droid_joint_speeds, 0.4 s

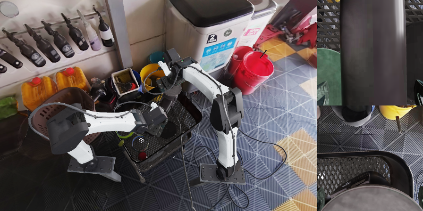R joints 34 122 109 -56 -1 -2, 411 -30 121, 28 21 -94, 60 -80 0, 98. L joints -60 94 51 -26 -15 -32, 211 35 44, 40 -18 -90, -42 -91 -1, 86. Camera -123 1 861, 48 1 -88, 7 -100 2

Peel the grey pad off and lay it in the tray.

[0.00, -0.01, -0.01, 0.00, 0.00, 0.00, 0.00, 0.00, 0.00, 0.00, 0.00, 0.00, 0.00, 0.13]
